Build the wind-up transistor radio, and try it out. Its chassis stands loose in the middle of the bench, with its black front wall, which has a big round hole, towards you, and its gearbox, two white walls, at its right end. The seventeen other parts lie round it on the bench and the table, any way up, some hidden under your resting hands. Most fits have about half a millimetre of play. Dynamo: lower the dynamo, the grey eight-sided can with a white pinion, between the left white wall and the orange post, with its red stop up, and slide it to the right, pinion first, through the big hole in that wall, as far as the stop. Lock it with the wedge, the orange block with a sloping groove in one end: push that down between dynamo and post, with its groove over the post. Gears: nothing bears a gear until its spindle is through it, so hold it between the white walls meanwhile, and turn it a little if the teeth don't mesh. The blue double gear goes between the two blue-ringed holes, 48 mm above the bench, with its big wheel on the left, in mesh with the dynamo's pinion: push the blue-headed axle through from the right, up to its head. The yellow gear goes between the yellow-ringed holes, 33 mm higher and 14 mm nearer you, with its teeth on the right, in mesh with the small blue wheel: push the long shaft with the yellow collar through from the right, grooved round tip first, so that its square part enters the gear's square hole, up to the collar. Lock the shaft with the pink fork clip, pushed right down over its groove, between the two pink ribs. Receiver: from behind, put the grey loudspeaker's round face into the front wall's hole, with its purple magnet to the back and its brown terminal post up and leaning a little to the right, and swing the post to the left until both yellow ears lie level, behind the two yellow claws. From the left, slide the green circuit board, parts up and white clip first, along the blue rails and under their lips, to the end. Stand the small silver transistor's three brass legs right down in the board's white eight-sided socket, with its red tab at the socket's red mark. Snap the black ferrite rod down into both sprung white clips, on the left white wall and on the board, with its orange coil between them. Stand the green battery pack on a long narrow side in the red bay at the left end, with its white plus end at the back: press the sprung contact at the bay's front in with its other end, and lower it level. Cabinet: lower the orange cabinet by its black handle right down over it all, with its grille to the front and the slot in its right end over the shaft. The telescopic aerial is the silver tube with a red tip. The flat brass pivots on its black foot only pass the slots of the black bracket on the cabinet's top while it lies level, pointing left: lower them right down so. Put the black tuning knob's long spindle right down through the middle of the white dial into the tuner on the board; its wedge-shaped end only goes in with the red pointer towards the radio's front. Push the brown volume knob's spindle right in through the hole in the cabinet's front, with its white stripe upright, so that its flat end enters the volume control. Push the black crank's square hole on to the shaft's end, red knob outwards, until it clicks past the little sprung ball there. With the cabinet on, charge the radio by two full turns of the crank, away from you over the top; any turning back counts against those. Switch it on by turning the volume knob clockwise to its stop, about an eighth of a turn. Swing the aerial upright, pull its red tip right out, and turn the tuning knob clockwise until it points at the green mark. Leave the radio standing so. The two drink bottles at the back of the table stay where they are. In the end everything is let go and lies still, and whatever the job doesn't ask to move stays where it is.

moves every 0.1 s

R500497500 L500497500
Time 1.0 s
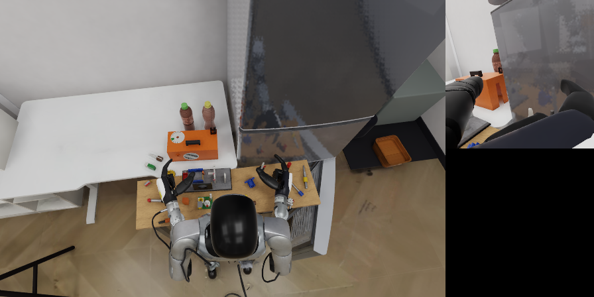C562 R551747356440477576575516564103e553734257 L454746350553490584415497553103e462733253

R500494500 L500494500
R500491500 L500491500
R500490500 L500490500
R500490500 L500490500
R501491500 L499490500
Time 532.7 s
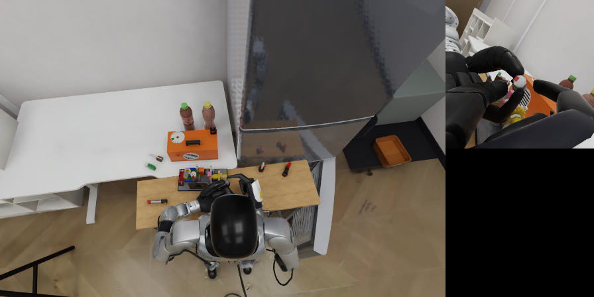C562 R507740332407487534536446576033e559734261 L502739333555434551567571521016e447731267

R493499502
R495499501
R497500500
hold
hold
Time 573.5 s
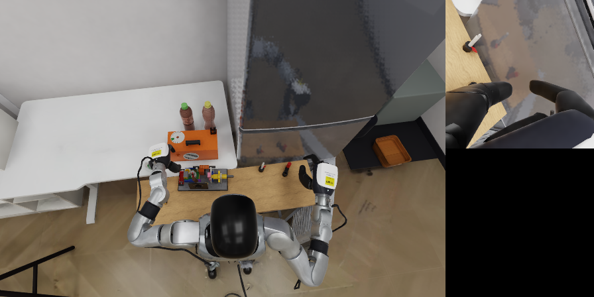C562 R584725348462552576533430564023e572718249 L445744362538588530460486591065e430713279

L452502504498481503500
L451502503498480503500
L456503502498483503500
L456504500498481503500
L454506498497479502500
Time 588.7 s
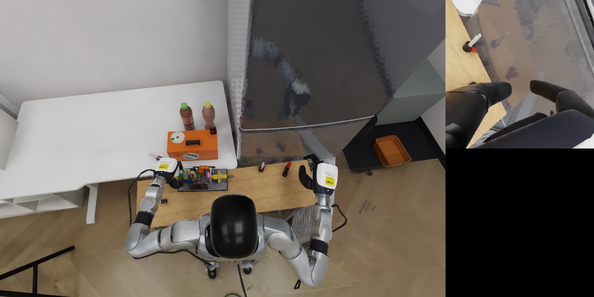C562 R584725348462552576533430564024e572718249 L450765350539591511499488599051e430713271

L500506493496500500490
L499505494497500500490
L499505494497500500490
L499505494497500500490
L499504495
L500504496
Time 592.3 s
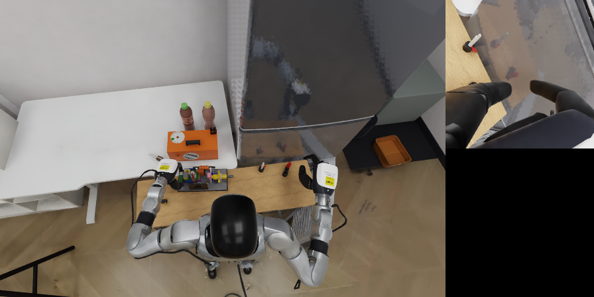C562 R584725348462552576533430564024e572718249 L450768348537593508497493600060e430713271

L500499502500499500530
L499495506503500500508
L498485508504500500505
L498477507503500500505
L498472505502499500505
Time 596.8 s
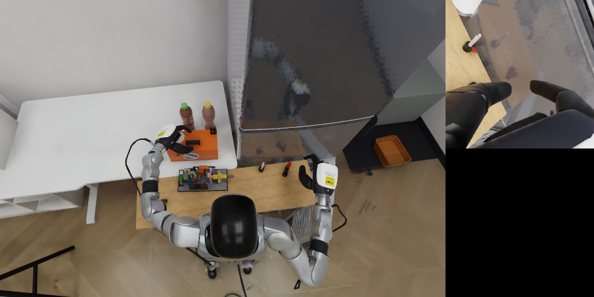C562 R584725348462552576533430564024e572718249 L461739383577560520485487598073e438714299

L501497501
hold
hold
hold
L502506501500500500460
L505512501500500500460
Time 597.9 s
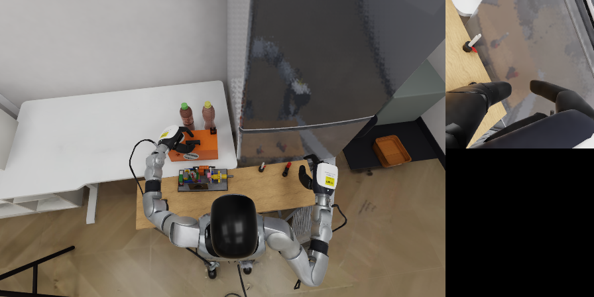C562 R584725348462552576533430564024e572718249 L464743384578560520485487598036e439716300

L502513500
L501513500
L501512500
L500508500
L501504500
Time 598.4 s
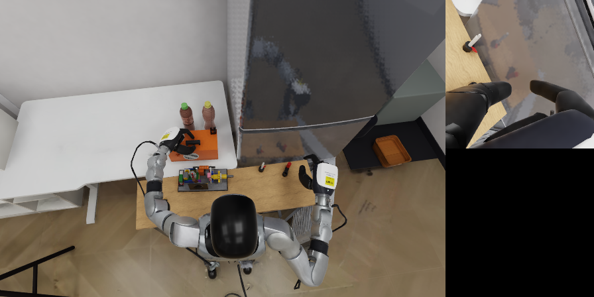C562 R584725348462552576533430564024e572718249 L464746384577560520485487598036e440717301

L501503500
L501503500
L501503500
L501502499
hold
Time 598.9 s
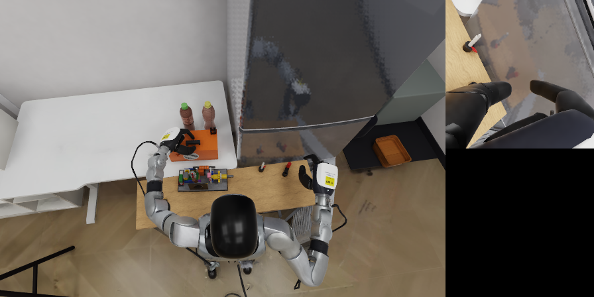C562 R584725348462552576533430564024e572718249 L464746384577561519485487598036e440717301

hold
hold
hold
L500501500500499500469
L499501500500499500469
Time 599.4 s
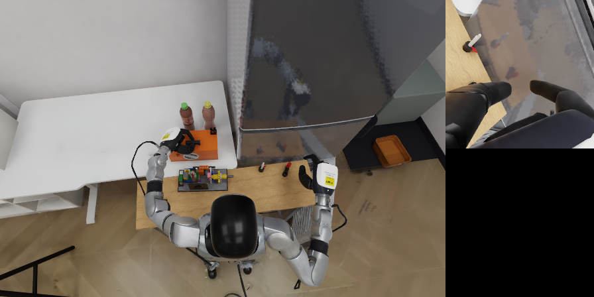C562 R584725348462552576533430564024e572718249 L465746384577561520485487598015e440717301

L499501500500500500492
L500500500500500500491
L499500500500500500491
hold
hold
L498493500
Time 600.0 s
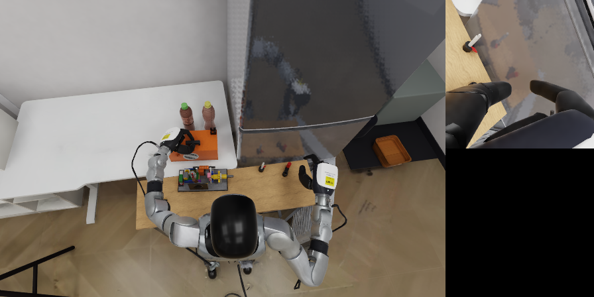C562 R584725348462552576533430564024e572718249 L464747384577561520485487598015e440717301

L497487499
L497481500
L498476501
L501461503499498498491
L503446505497497499491
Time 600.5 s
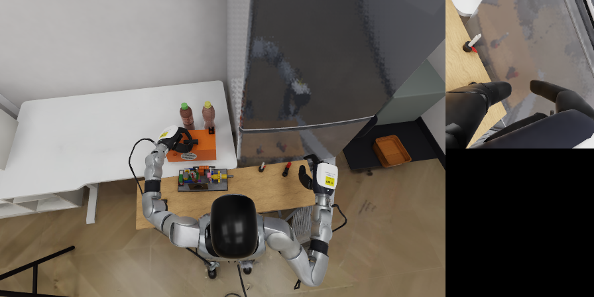C562 R584725348462552576533430564024e572718249 L463742383576562518484491598015e438715300

L513438496494497498491
L521440486491498498491
L524457474490499498491
L521473471491500498491
L516486472493500499491
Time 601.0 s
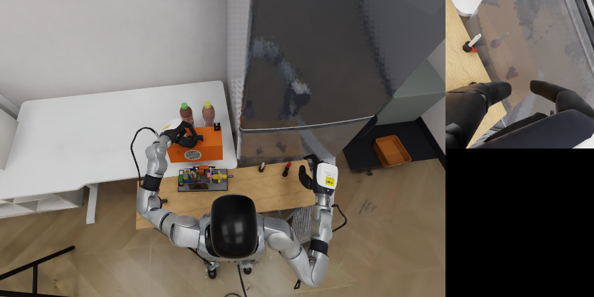C562 R584725348462552576533430564024e572718249 L471722376577563510483505598015e435707301

L510489482496500499491
L504491486498499500491
L500494488498499500491
L499494488498499500491
L499494491
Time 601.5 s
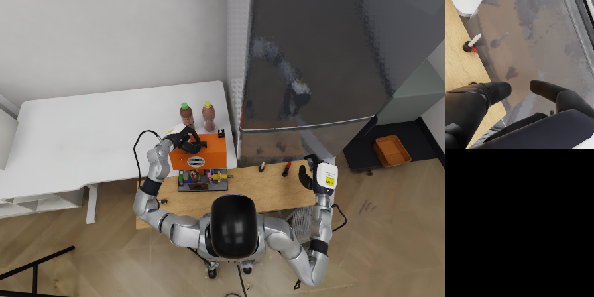C562 R584725348462552576533430564024e572718249 L475720369578563504485512598015e433706300

L499494493499498500491
L498495496
L499495498501499500491
L501494499502501500491
L502493500502501500491
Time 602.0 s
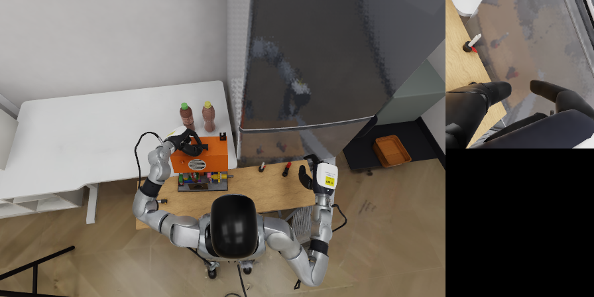C562 R584725348462552576533430564024e572718249 L477720365578563502486514598015e433706299

L501494500
L499494502
L498495503
L496495504
L496495504
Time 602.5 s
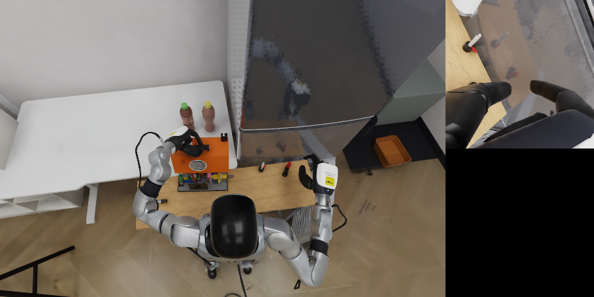C562 R584725348462552576533430564024e572718249 L477720365578563501487514598015e433706299

L497495504
L496496504
L496497504
L497498503
L498499502
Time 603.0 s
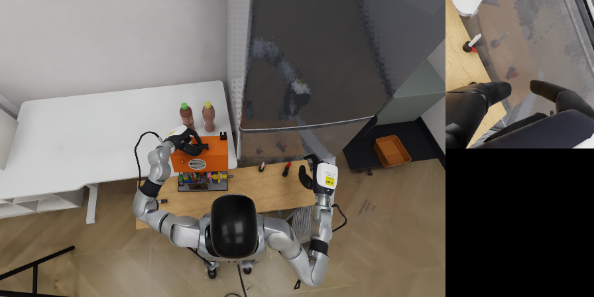C562 R584725348462552576533430564024e572718249 L477719365578563502486513598015e433706299

hold
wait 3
L499501492
L499502483
L500502476
L503501473
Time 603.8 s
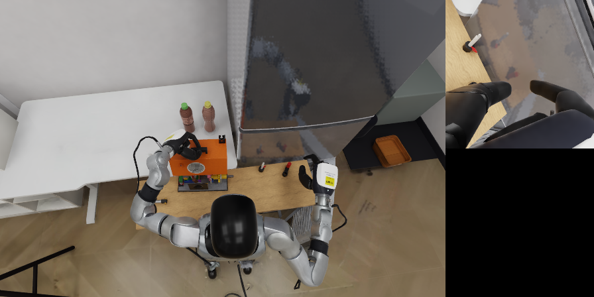C562 R584725348462552576533430564024e572718249 L476720360577563503485513598015e431707294

L503502473
L502505473502500500491
L503509474506501500491
L503510477508501500491
L503505485508501500491
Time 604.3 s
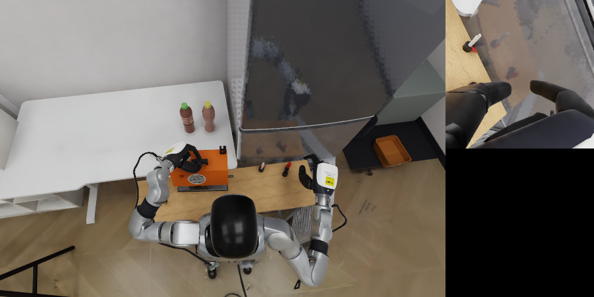C562 R584725348462552576533430564024e572718249 L476724349578562506485509599015e430712283

L502504491508501501491
L503508492507501501491
L504512491505502501491
L504509492504502501491
L504508493504502500491
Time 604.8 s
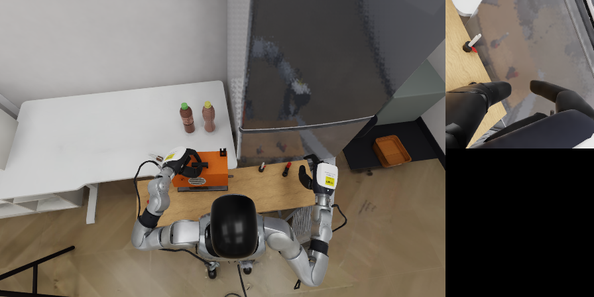C562 R584725348462552576533430564024e572718249 L476726347577562512486499599015e432717276

L504508493503501500491
L503503497503501500491
L502498500
L502498500
L502502498
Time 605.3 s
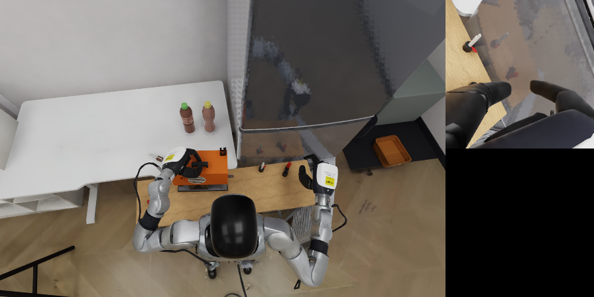C562 R584725348462552576533430564024e572718249 L476725347577562514486494599015e433718274

L502504497
L502504497
L502505496
L503505496
L503504497
L503503498
L503502498
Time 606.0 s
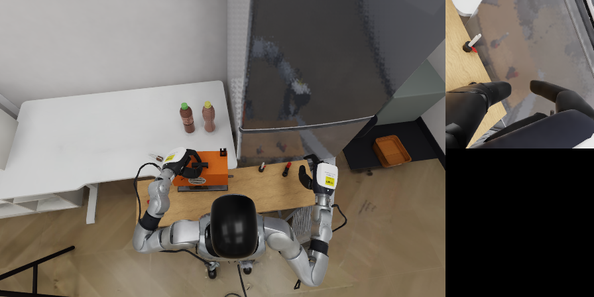C562 R584725348462552576533430564024e572718249 L477726347577562513486496599015e433718274

L501501498
hold
hold
hold
hold
L501502499502500500491
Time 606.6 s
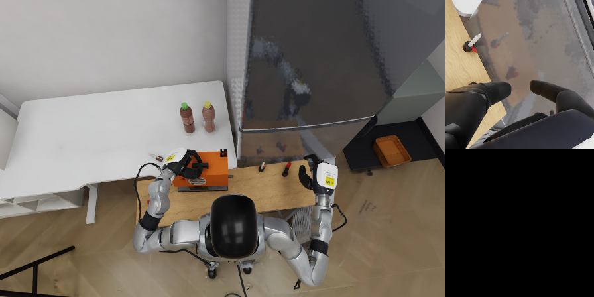C562 R584725348462552576533430564024e572718249 L477727346578562513486496599015e433718273

L501505497
L501506498503500500491
L500505499504500501491
L501506498504500501491
L501506498503500501491
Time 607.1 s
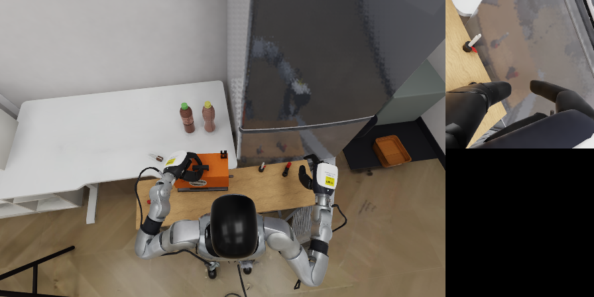C562 R584725348462552576533430564024e572718249 L477729345578561515486494599015e435720269

L502506497503501501491
L503506497503501501491
L503506497503501501491
L503507497503501500491
L503507497503501500491
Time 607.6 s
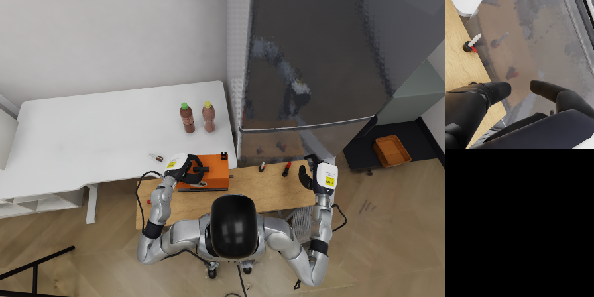C562 R584725348462552576533430564025e572718249 L478732344578560518486489598015e437722265

L503507497
L502508498
L503509498
L503508498501501500491
L503508498
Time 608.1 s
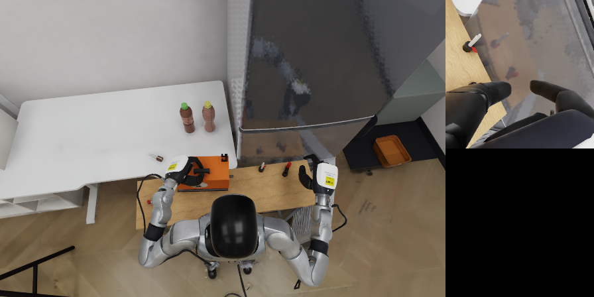C562 R584725348462552576533430564025e572718249 L478735343577560519486487598015e438722262

L503508498
L503507498
L503508498500501499491
L503509498
L503508498
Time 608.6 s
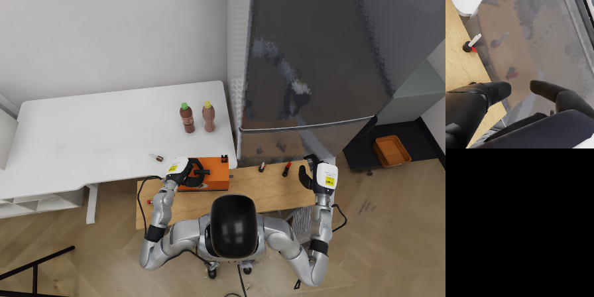C562 R584725348462552576533430564025e572718249 L478737343578560519486486598015e439723261

L503508498
L504509498
L504508498
L504508498
L504508498500501499491
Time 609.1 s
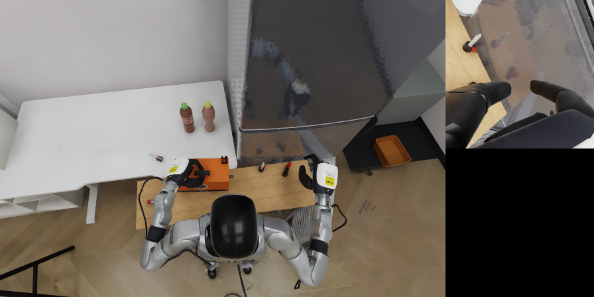C562 R584725348462552576533430564025e572718249 L478740343577560519486486598015e440723260

L504507498
L502505499
L499505500500500500491
L497505500
L499503500
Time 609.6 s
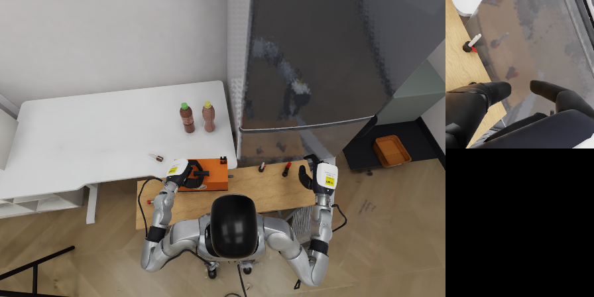C562 R584725348462552576533430564025e572718249 L477742344577560520485486598015e440723260

L502501499
L502500499
L503500499
L503500499
L503500499
L503500498
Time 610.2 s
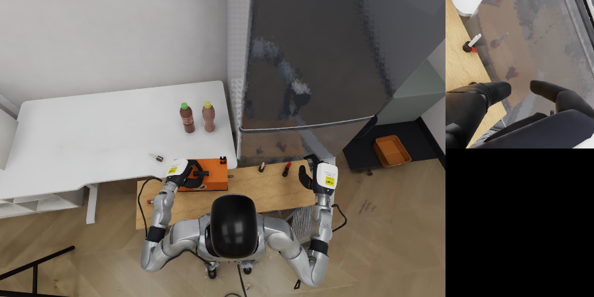C562 R584725348462552576533430564025e572718249 L477742344577560520485486598015e440723260

L503500499
hold
hold
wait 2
L501501499
L501503499501499499491
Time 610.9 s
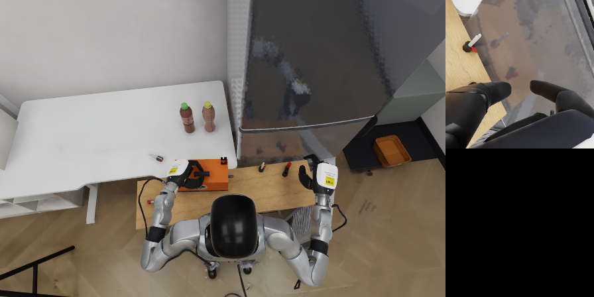C562 R584725348462552576533430564025e572718249 L477743343577560520486486598015e440723260

L501504499
L501506499
L500507500
L499508500
L499507499
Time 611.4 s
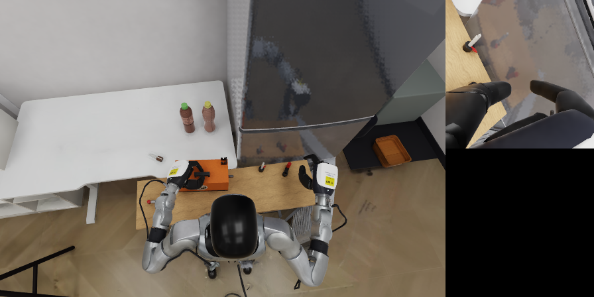C562 R584725348462552576533430564025e572718249 L477745343578559521485485598015e441724259

L500504499
L500502499
hold
hold
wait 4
L500501499499500500535
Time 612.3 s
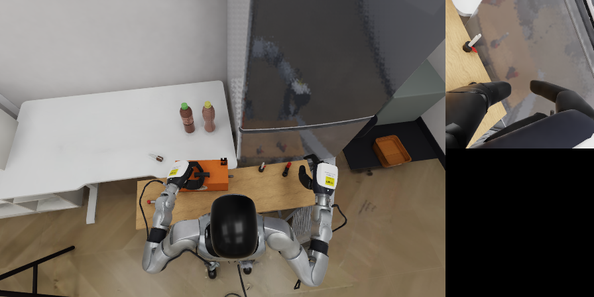C562 R584725348462552576533430564025e572718249 L477745343578559521485485598016e441724258

L500501499499500501535
L500501500499500501523
L500501500499500500507
L500496499499500500505
L500490499
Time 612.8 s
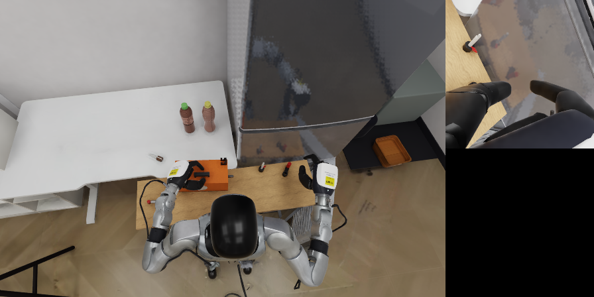C562 R584725348462552576533430564025e572718249 L477745343577560521485485598036e441724259

L498486500
L498484501
L498484501
L499483501
L497484500
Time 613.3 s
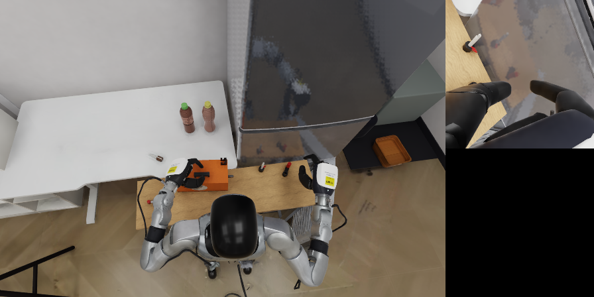C562 R584725348462552576533430564025e572718249 L477739343577560521485485598036e439723260

L495485500
L483486499499499502500
L472487497498499504500
L462493496498498506500
L457500497498498506500
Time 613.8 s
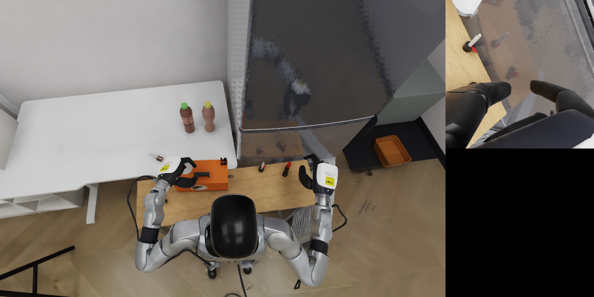C562 R584725348462552576533430564025e572718249 L468734342574564520486487598036e437719259

L458503498498498506500
L458506497498499506500
L457508496497499506500
L455511495497499507500
L468506497498499504500
